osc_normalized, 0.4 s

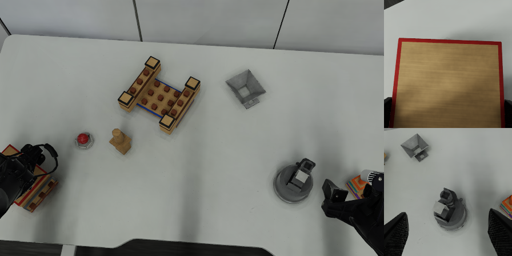R 229 -282 266, 71 14 -69, 1 -98 -19, 73. L 249 424 80, 26 43 -86, 86 -50 1, 95. Camera 28 -14 943, 40 4 -92, 9 -100 0

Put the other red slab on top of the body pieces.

[0.000, 0.000, 0.000, 0.000, 0.000, 0.000, -0.48, -0.009, 0.000, -0.035, 0.000, 0.041, 0.001, -0.09]
